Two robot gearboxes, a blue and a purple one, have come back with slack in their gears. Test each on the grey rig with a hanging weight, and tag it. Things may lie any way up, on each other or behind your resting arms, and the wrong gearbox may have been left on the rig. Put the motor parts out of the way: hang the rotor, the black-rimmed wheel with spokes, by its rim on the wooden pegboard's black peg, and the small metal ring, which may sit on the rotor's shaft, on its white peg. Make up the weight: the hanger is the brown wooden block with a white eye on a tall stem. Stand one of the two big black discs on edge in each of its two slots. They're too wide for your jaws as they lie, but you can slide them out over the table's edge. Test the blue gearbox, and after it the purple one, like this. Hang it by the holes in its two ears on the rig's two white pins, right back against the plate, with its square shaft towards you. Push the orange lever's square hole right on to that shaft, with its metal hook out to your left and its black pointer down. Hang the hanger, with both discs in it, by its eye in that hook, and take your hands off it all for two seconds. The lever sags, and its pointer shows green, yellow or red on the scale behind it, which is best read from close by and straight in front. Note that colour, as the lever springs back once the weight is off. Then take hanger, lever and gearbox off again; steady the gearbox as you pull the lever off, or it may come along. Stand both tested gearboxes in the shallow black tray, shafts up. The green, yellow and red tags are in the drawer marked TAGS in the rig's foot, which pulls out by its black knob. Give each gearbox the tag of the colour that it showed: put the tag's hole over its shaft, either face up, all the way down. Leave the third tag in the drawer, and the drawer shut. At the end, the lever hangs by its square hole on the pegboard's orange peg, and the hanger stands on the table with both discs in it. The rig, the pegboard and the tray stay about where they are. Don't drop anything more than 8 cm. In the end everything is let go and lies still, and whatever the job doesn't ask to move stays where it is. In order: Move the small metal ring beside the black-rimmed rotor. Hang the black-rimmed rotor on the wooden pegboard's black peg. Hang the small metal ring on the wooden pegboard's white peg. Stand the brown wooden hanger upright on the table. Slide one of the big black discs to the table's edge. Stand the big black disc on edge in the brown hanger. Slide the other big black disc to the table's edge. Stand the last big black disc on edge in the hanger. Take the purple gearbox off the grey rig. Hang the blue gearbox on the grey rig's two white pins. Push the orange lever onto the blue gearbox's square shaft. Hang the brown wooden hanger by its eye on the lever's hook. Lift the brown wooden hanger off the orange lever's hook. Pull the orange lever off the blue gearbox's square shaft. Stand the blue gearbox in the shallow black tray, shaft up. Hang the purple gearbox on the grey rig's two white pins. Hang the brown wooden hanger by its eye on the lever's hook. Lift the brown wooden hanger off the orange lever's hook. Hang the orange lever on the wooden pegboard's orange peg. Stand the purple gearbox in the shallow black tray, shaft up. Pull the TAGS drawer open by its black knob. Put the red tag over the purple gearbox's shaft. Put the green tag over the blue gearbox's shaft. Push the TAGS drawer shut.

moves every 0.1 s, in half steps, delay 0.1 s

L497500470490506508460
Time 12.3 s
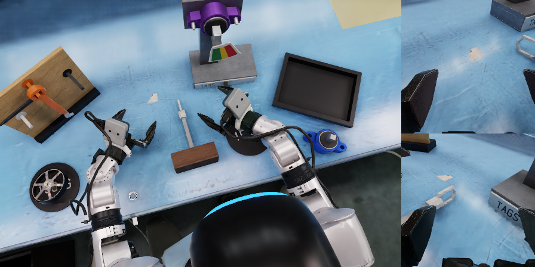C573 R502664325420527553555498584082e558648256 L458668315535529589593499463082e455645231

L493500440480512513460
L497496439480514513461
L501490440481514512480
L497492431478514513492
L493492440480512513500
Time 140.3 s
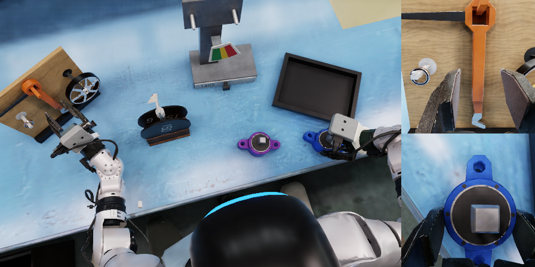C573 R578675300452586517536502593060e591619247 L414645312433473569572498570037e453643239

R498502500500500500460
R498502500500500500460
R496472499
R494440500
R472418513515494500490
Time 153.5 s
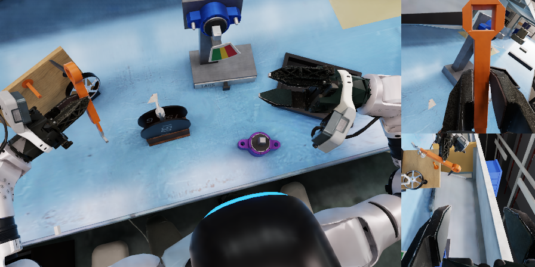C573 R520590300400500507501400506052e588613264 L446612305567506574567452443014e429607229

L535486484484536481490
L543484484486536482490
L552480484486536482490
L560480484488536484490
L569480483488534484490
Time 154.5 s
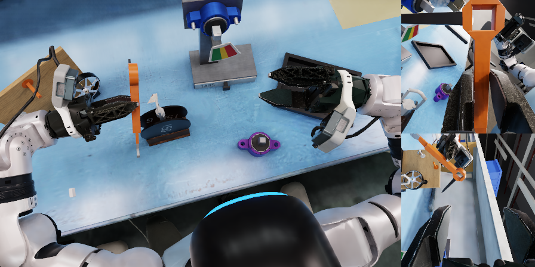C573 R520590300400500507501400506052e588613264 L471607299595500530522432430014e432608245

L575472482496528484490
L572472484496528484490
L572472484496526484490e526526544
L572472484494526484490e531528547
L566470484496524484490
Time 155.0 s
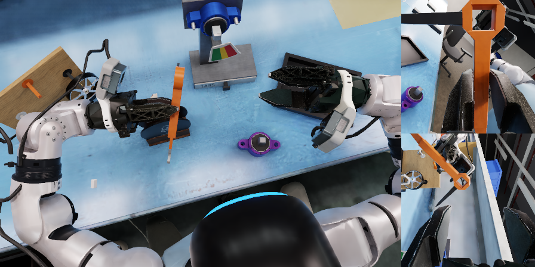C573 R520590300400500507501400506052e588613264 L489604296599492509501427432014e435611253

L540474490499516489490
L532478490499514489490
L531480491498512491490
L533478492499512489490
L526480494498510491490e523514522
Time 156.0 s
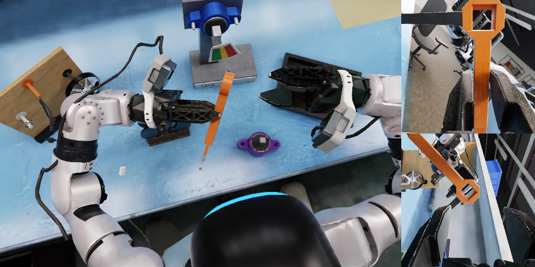C573 R520590300400500507501400506052e588613264 L505601293598485491483425436014e444617263

L511484499498506491490
L506486500500504492490
L500486500
L498486501
L498486501
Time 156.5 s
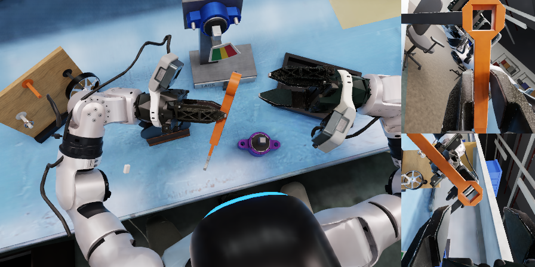C573 R520590300400500507501400506052e588613264 L507600292598484488479425438014e446617265

L498486501
L498488501
L498488501
L498490501
L500494500
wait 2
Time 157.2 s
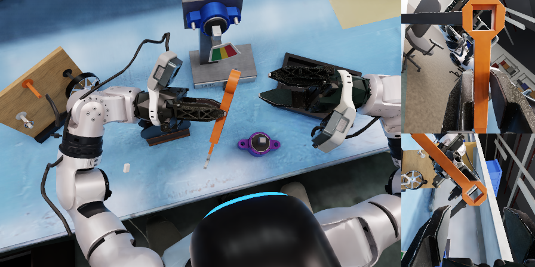C573 R520590300400500507501400506052e588613264 L506599293598482488478425437014e446617265

hold
hold
hold
R480498505499502496500
R465496509498504493500
R461498508496506493500
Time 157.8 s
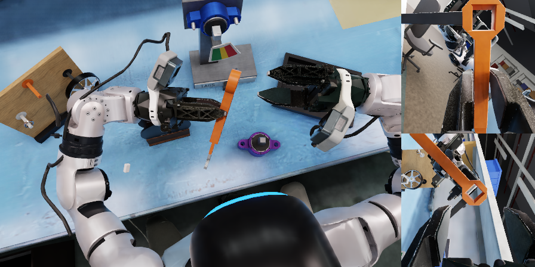C573 R519590301400500507500400506052e588613265 L506599293598481488478425437014e446617265

R466504506495504495500
R470504505
R474502504
R483504504
R487504503
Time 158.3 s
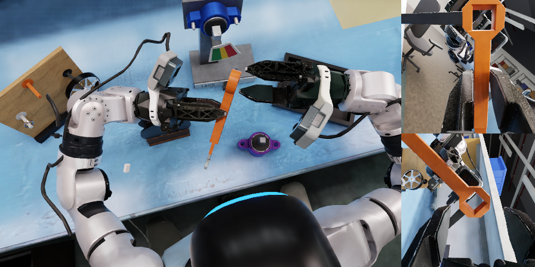C573 R512589302400503509498400508052e587611268 L506599293598481488478425437014e446617265

R485502502
R483500502
R487500501
R487500501
R487500501
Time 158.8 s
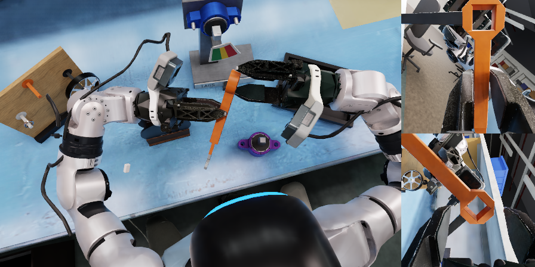C573 R509590303400503509497400508052e586611270 L506599293598481488478425437014e446617265

R489498501
R496500501
R498500500502500500460
R498498500502500500460
R498498500502500500462
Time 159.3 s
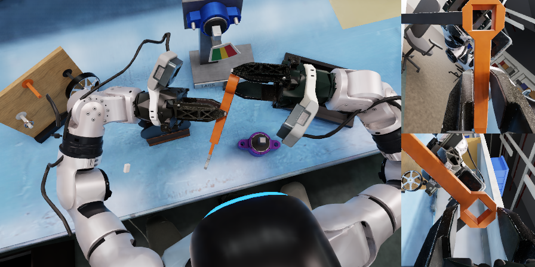C573 R508590303400503509498400509035e585611271 L506599293598481488478425437014e446617265

R498498500502500500468
R498498500502500500468
R499498498502500500468
hold
hold
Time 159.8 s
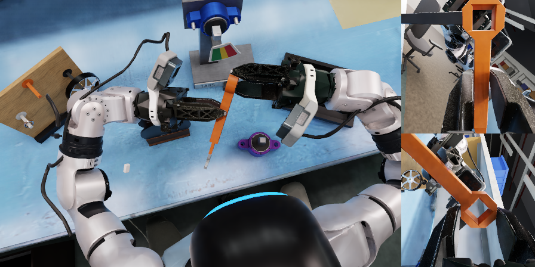C573 R508590303401503510498400508033e585611271 L506599293598481488478426437014e446617265

hold
hold
L500500500500500502518
L500500500500500502518
L500500500500500502513
R503500503
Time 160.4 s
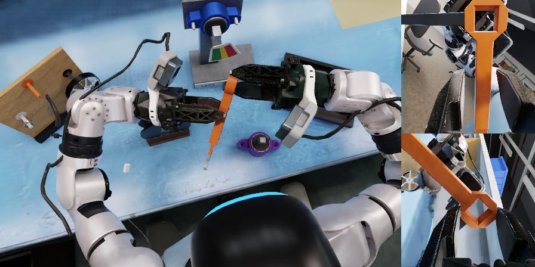C573 R507590302400503509498400507033e585611271 L506599293598482488478425437029e446617265

R503500503
R501502502
hold
L470506505
L440512509
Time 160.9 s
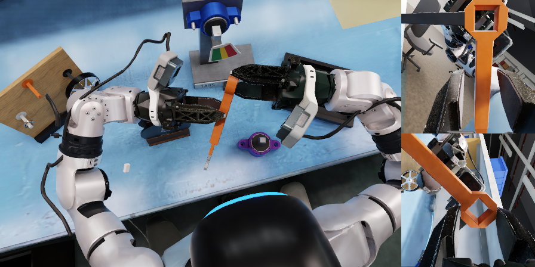C573 R508590302400503509498400507033e585611271 L506598292597481487477425437030e445616264

L448516511
L455526499506488510500
L453532484511480515500
L462534470517472521512
L481528462523472522512
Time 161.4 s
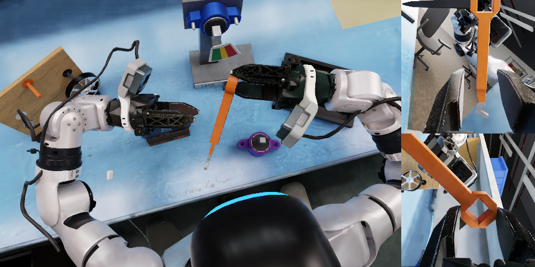C573 R508590302400503509498400507033e585611271 L494604292599488496488425435033e439616257

L491520456524472521506
L493520457526470521500
L492520461526470521500
L492520465527470523500
R496508522492512506490 L488522474527470523500
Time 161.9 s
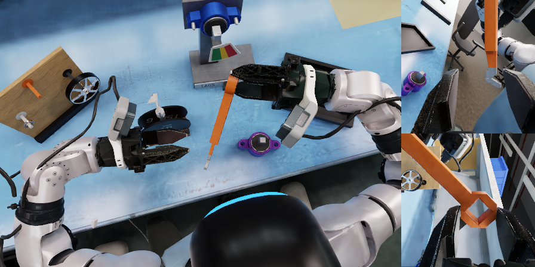C573 R508590302400503509498400508033e585612271 L490612283598505518517435426041e433619239

R492518546485526511490 L487524480525470523500
R490524562481534516490 L482530491525468525500
R490524562483536516490 L477536502525466529500
R492524562483536516490 L471540517525466529500
R492526562481536516490 L468542527524464529500
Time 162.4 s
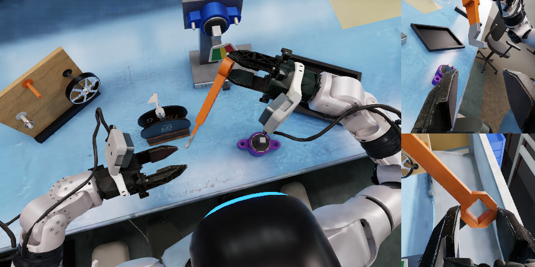C573 R506594313404495529511402519033e584616271 L488619279590516541543452424041e434622223

R493526558481538516490 L462548542522464528500
R494524554483538516490 L460554552522464528500
R495522544484536514490 L458558559520464528500
R498522539484536514490 L458562559518466527500
R499512520492524508490 L472544538511478521500
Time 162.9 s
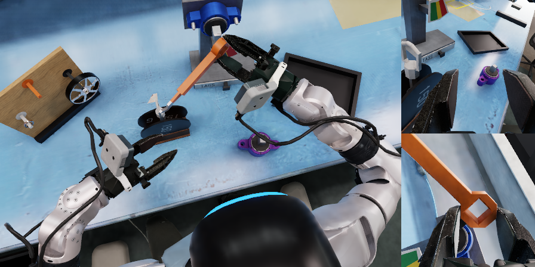C573 R505601325417491555530409530033e579623273 L481628288573522565568474432041e438630219

R500510516493524511490 L470546538509476521500
R500510516491528512490 L464552544513472522500
R500516515488534515490 L459558555516468525500
R506516510488534513490 L462558550514470524500
R507510504493526511490 L472546536509478521500
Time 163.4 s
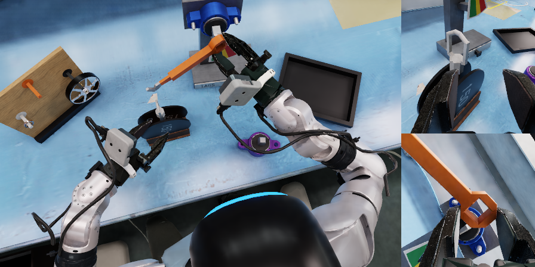C573 R505607329432492573545417532033e573629275 L474637299556523580583492445041e443635220

R508508502491526510490 L483528516505488514500
R508510502490530514490 L493514504502494507500
R508514500488536515490 L497508497
R512516501486538515490 L499508496
R511506499494526509490 L497508495
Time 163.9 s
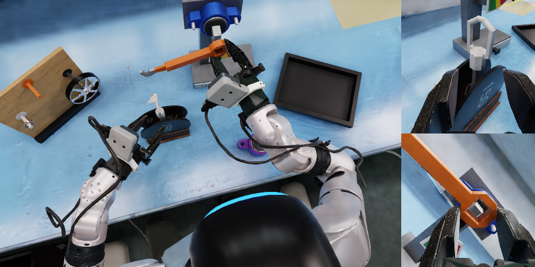C573 R506612330451496587561427531033e563635277 L472641302548523585587498451041e445637220

R509500506499516504490 L499506498
R503494511503508503490 L500504498
R498492514503506505490
R499488512503506505490
R499486512505506505490
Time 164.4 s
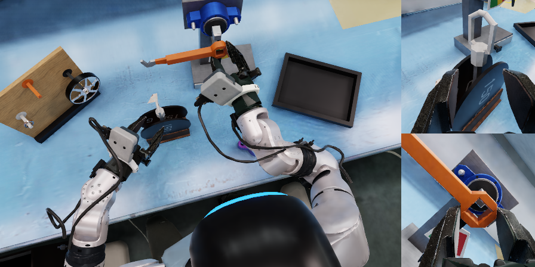C573 R507616332461501592565430528033e556637278 L471642302547524585587499452041e445637220

R501488513505508505490
R499486510505506505490
R499482504505502503490
R498478500507500504490
R499480496508500502490
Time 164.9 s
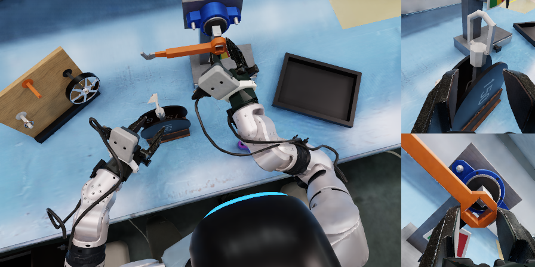C573 R507617335465502594568431527033e554637278 L471642302547524585587499451041e445637220

R499480496508500502490
R497480495508500502490
R497484495506498501490
R499490498
R499496498
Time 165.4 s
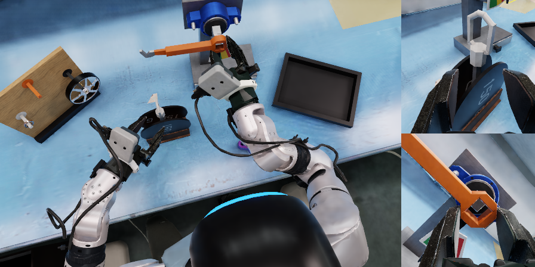C573 R507615335465499594568431525033e554637279 L471642302547524585587499451041e445637220

hold
hold
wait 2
R499500506496498499490
R497502512492496498490
R499504512492498498490
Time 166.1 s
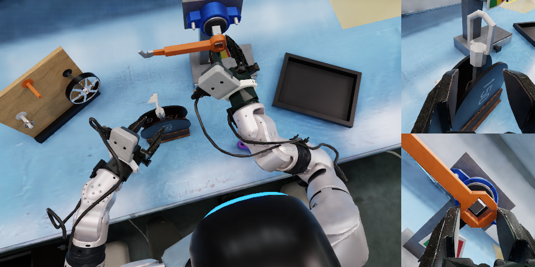C573 R506614335463499593568431526033e554637279 L471642302547524585587499451041e445637220

R502510509492500498490
R503508505
R503506503
R503504503
R503504503
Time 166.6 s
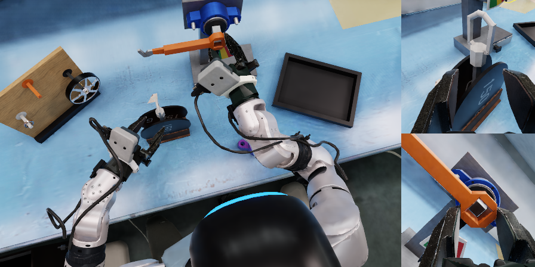C573 R506614336462502593567431528033e554636280 L471642302547524585587499451041e445637220

R501504502
hold
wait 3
R501500502
R501500504
R499500506
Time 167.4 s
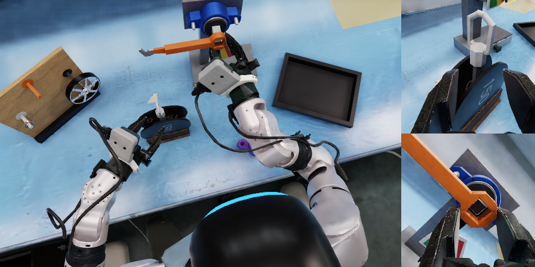C573 R506615336463503593567431529033e554636280 L471642302547524585587499451041e445637220

R498500508
R498500508
R496498507
R497498512
R496500515
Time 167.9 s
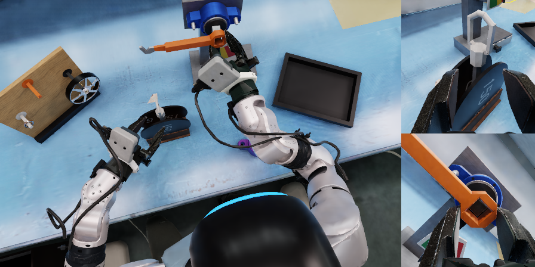C573 R506615338463503593567431529033e554636280 L471642302547524585587499451041e445637220

R496500517
R496500517
R496500515
R496500515
R497500512
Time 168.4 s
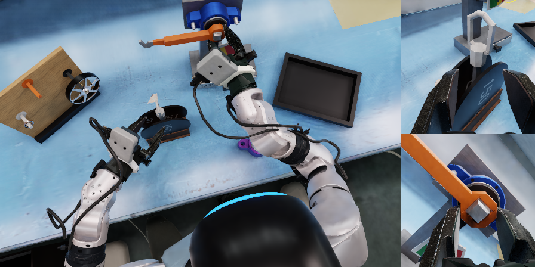C573 R506616341463503593567431529033e554635281 L471642302547524585587499451041e445637220

R498498508
R499500504
hold
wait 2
L506502510
L509506521
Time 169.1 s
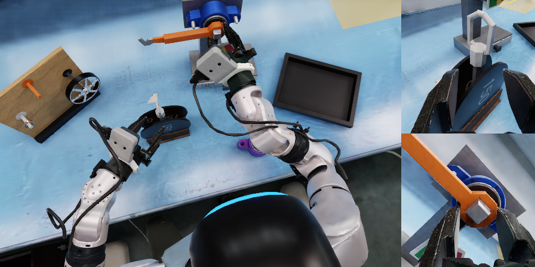C573 R505615342463502593567431528033e553635281 L472642302547524585587499451041e445637220

L511510528
L510518527
L509516521
L508514518
L505510514
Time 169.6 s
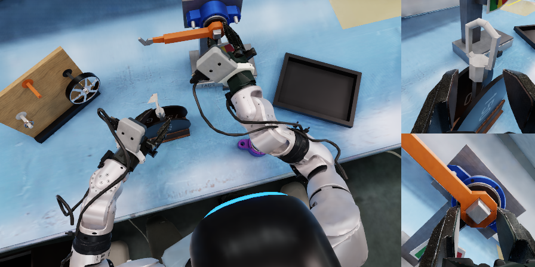C573 R505615342463502593567431528033e553635281 L475642307548523585587500451041e446639225

L501508511
L499506506
L499506504
R500500502500500500520 L498504501500500500460
R500500502500500500520 L498502501500500500460
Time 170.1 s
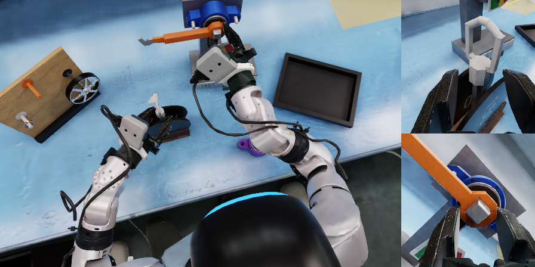C573 R505616342463502593567431529034e553635281 L475643308548523585587499451034e446640227

R500500502500500500516 L498502501500500500474
R507496504 L500502502500500500483
R507496504 L500502502500500500483
R507496504 L500502500500500502483
R507496504
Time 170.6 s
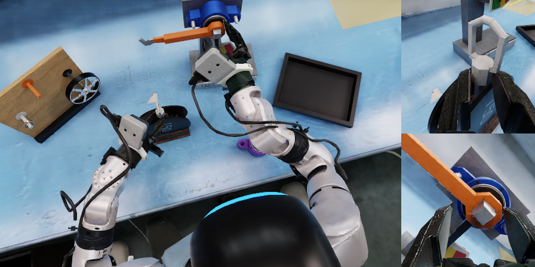C573 R504616342461503592566432530050e554635281 L475643309547523585587500451018e446639227

R517496475502502499500 L500474500
R526498447505502495500 L500446502
R523498452505502495500 L498448500
R511506464509492490491 L488440522507504496490
R514514477513488481490 L474438543509508496490
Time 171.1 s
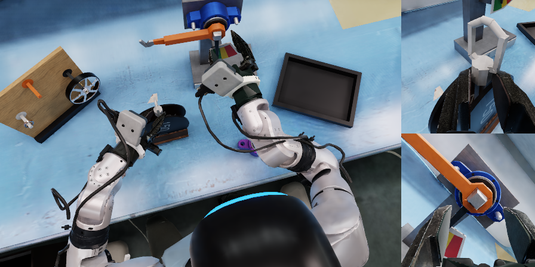C573 R508616336462502592565430528049e557636278 L474640309547528584587499451018e444638231

R512514478513488481494 L467442549509506496490
R501510480515486483500 L459454554507504496490
R502514484515486483500 L460460558505508495490
R506516485515486481500 L457458563509508498490
R505516487515486481500 L452460566508506500490
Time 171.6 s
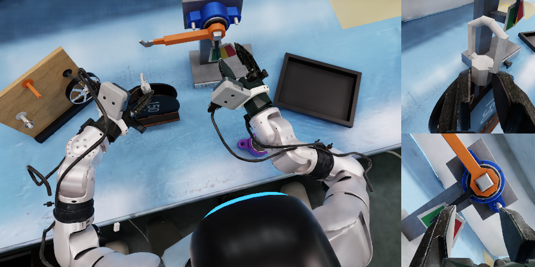C573 R511620332454500589551418526042e568634274 L468633320552527581584497446018e440632242

R505516487515486481500 L451462568508506500490
R507518487515486481500 L452462566508506500490
R510520486518484478500 L481464557510504501490
R510524484519482474500 L513466547508504500490
R505516487515486481500 L524466529510504501490
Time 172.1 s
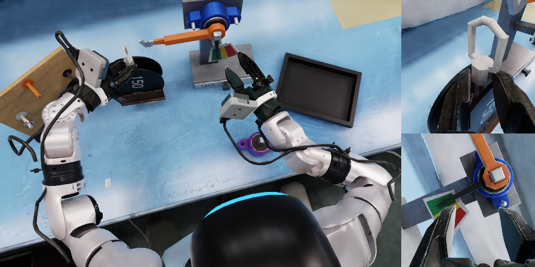C573 R514624330445498583534408520042e578630269 L460630333555528578582497443018e440624253

R506518485515486481500 L511466515510502501490
R512522485516484477500 L500468508510500501490
R516528486517484473500 L500464508511502499490
R512524487516484477500 L500464508513502499490
R509522488513488481500 L502462509513502499490
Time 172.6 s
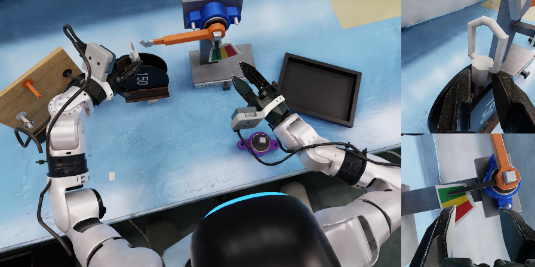C573 R516628327435498576516402511042e584623266 L462630335556529577581497442018e442623256

R508516492507492487500 L500468506511500499490
R506514491507494489500 L499478504507500498490
R508514492507494489500 L500486500
R510518492508494486500 L502490500
R510518492508494486500 L502494500
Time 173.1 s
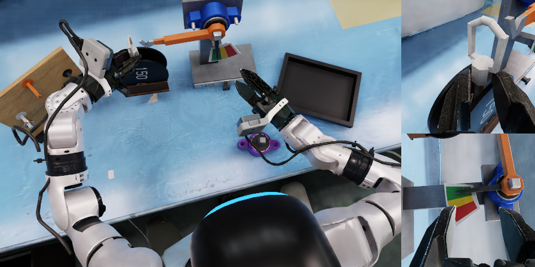C573 R517631325430499571506400504042e586620265 L462627336557525578581499441018e442623257

R510518494507496487500
R507512496504498493500
R506508500
R506506500
R506506501
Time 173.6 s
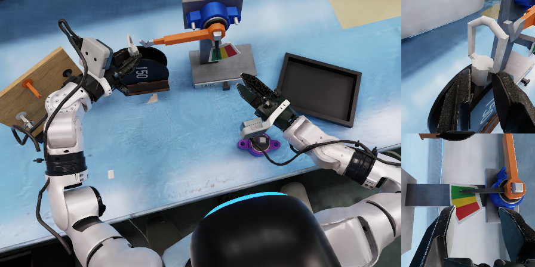C573 R518633324428500569500400500042e586619264 L463626336557524578581499441018e442623257

R506504501
R506504501
R504504501
hold
hold
hold
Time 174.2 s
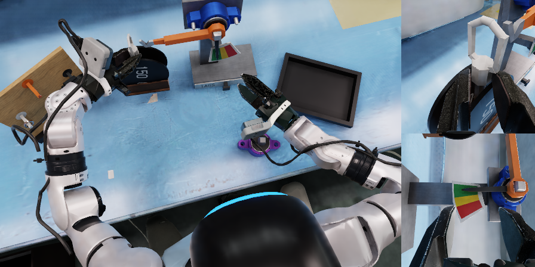C573 R519634325428501569499400501042e586619264 L463626336557524578581499441018e442623257

hold
L511494499
L521488499500502502490
L529492499
L532498502
L534510503
L532516502
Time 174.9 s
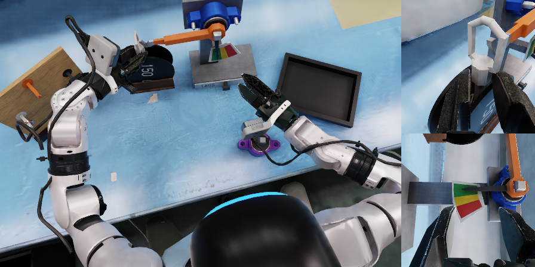C573 R519633325428501569499400501042e586619264 L467624336557524578581500441018e442623257

L523526500
L513536497
L507534498
L504522501
L501514502
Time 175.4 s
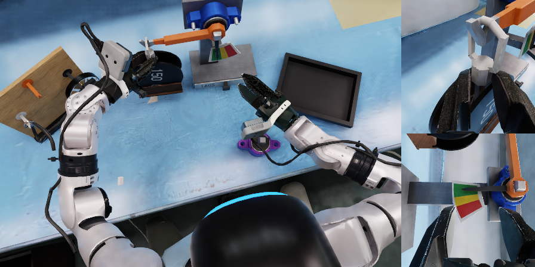C573 R519633325428501569499400501042e586619264 L471628336558524578580499440018e444625257

L500514502
L500514500498500501540
L500512500498500501540
L500516500496500501532
L498524500491498502512
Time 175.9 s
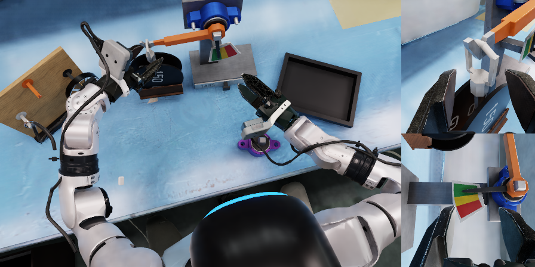C573 R519633325428501569499400501042e586619264 L471627336559521578580502440051e444626257

L496524499493498502500
L497520497493498502500
L499512498
L500506500
L491504487
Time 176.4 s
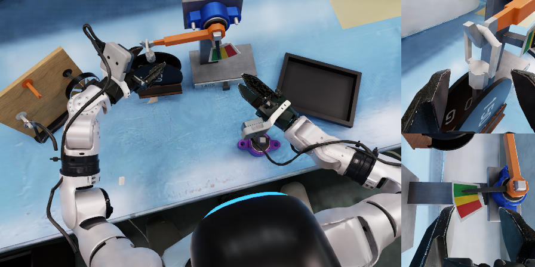C573 R519633325428501569499400501042e586619264 L471629336558524578580500440057e444626257

L481506477
L480502472
L488490482
L493488486505502497500
L491490485
